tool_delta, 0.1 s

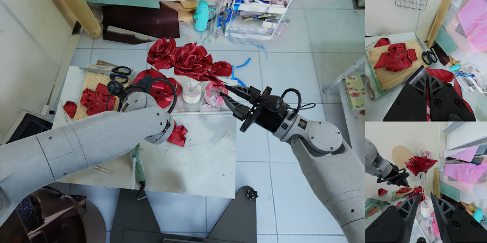R 120 577 282, -82 7 57, 57 7 82, 29. L -161 640 315, -34 71 61, 61 -32 72, 0. Camera 734, 1 95 32, 100 -1 0

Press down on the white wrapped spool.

R500499509500500500499 L478518478493503513500
